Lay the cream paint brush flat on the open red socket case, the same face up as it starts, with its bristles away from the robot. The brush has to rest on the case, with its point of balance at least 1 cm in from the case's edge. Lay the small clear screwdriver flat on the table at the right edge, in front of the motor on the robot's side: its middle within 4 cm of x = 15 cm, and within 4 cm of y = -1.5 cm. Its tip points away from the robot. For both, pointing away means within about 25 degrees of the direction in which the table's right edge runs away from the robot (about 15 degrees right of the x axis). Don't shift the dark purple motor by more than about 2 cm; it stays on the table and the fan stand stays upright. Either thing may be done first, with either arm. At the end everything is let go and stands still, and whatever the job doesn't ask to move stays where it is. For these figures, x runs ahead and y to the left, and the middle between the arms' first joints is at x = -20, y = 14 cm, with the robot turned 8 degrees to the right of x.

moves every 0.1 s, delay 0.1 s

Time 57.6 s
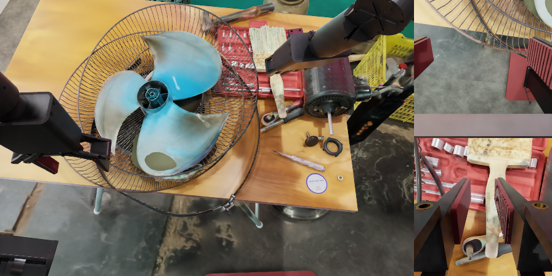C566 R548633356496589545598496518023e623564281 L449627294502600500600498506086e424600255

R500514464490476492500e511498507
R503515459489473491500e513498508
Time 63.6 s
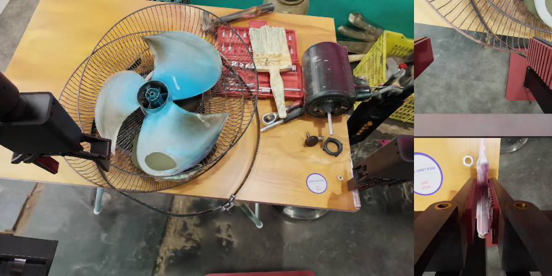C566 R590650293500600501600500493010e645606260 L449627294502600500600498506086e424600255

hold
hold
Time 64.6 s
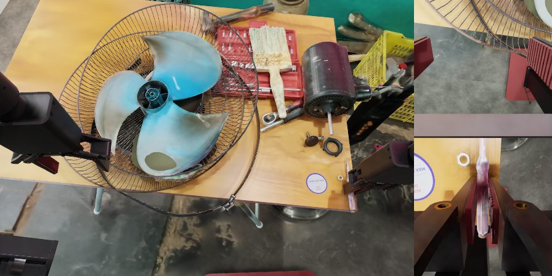C566 R590656293500600500600500492010e648608259 L449627294502600500600498506086e424600255

R500503500500500500516
R500501500500500499516
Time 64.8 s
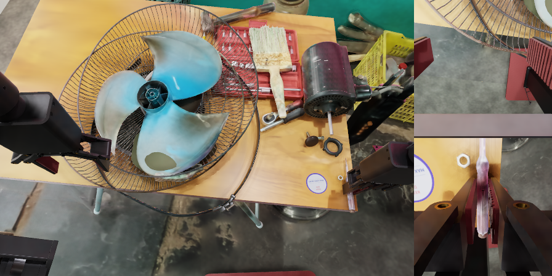C566 R590656293500600501600500492010e649608259 L449627294502600500600498506086e424600255

R500501500500500500514
R499501501501500500506
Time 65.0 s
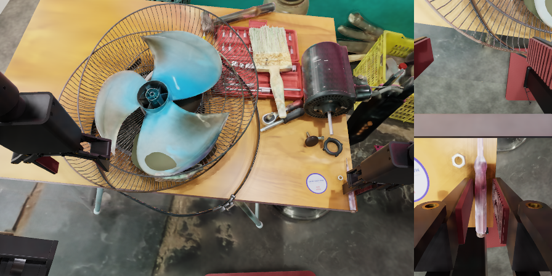C566 R592656293501600500600499492021e649608259 L449627294502600500600498506086e424600255

R498501501
R498501501
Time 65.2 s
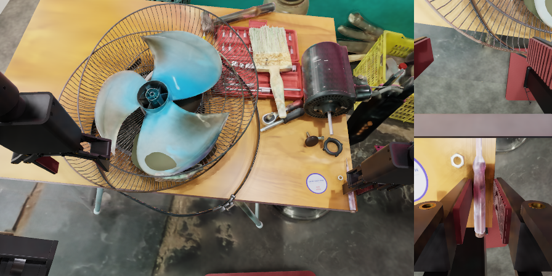C566 R592656293501600501600499493021e649608259 L449627294502600500600498506086e424600255

R498501501
R498495501
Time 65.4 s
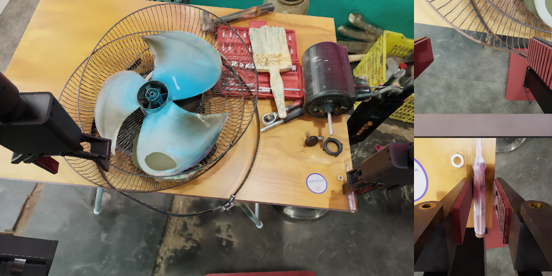C566 R592656293501600501600499493021e649608259 L449627294502600500600498506086e424600255

R498489501
R500486501e502493512
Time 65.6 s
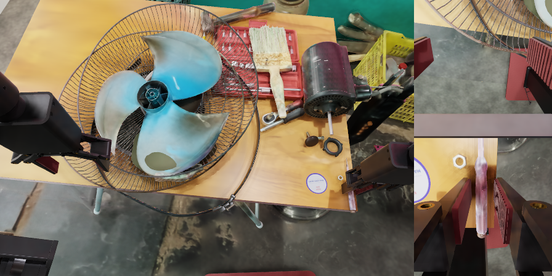C566 R591656293501600501600499492023e649608260 L449627294502600500600498506086e424600255

R500489501e504493512
R500489501500499500531
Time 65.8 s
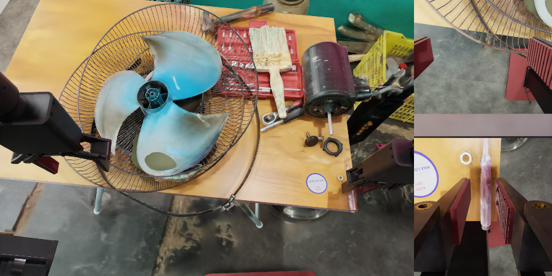C566 R590653293500600501600500492024e648607261 L449627294502600500600498506086e424600255

R500487500500500500531
R500488500500500500522
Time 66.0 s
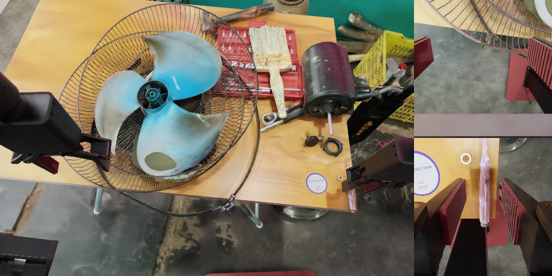C566 R590651293501600501600500492042e648605263 L449627294502600500600498506086e424600255

R499494500
R500498501
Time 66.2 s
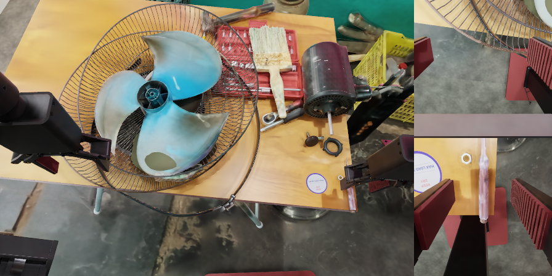C566 R591649293501600501600499492055e647605264 L449627294502600500600498506086e424600255

hold
hold
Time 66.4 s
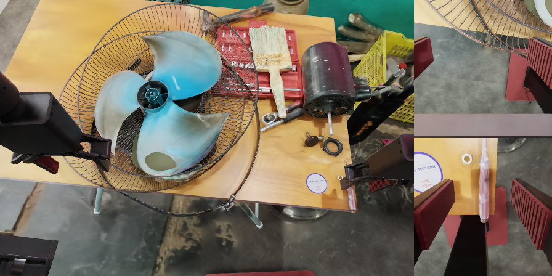C566 R591648293501600501600500492055e647604264 L449627294502600500600498506086e424600255

hold
R499482504e492493506
R498448509e476477517
R499441509e473473519
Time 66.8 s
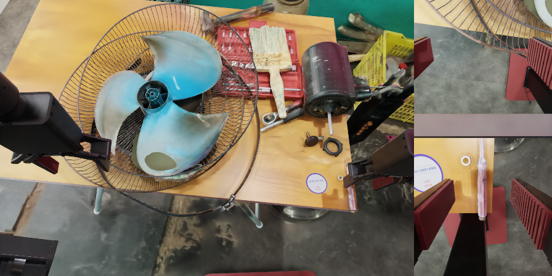C566 R591642294501600500600499492055e645602266 L449627294502600500600498506086e424600255

R497468504e486485509
R498491502
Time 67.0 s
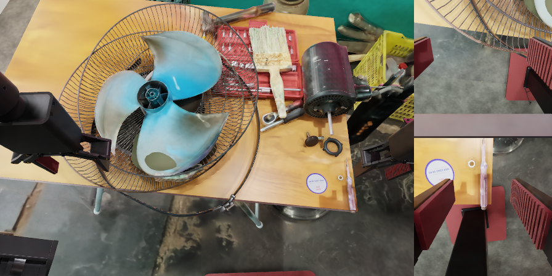C566 R590631295501600501600500492055e640597269 L449627294502600500600498506086e424600255

hold
hold
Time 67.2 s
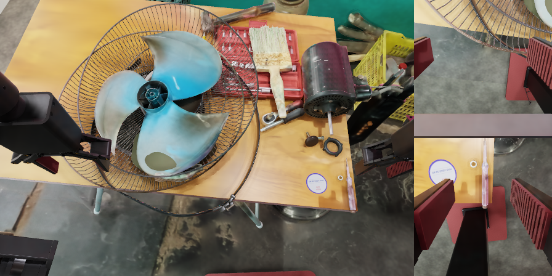C566 R590630296500600501600500492055e639596270 L449627294502600500600498506086e424600255

hold
hold
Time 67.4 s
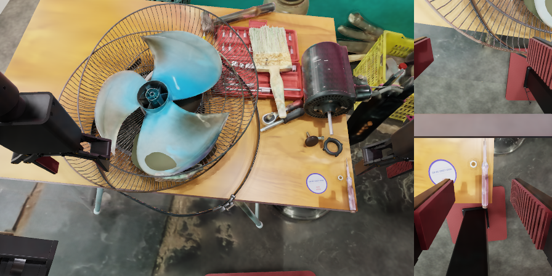C566 R590630295500600501600500492055e639596270 L449627294502600500600498506086e424600255

hold
hold
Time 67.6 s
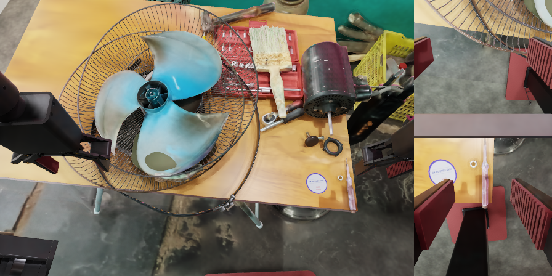C566 R590630295500600501600500492055e639596270 L449627294502600500600498506086e424600255

hold
hold
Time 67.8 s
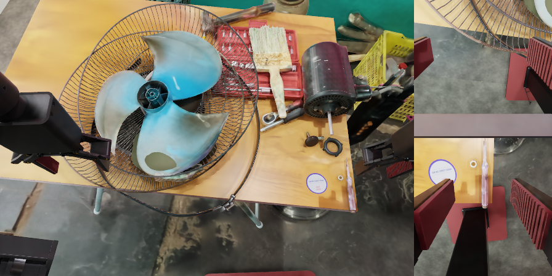C566 R590630295500600501600500492055e639596270 L449627294502600500600498506086e424600255

hold
hold
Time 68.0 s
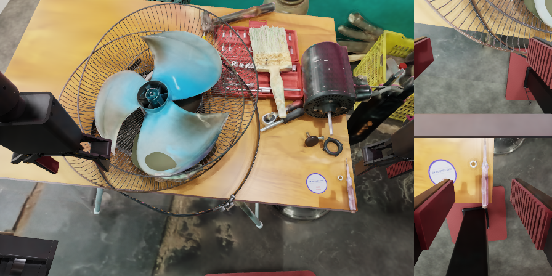C566 R590630295500600501600500492055e639596270 L449627294502600500600498506086e424600255

hold
hold
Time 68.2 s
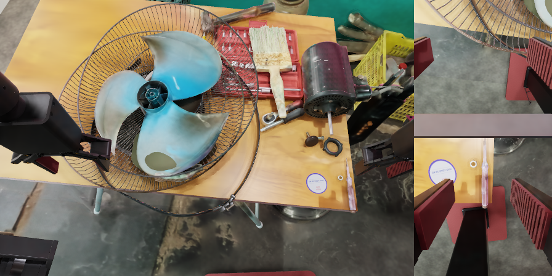C566 R590630295500600501600500492055e639596270 L449627294502600500600498506086e424600255

done
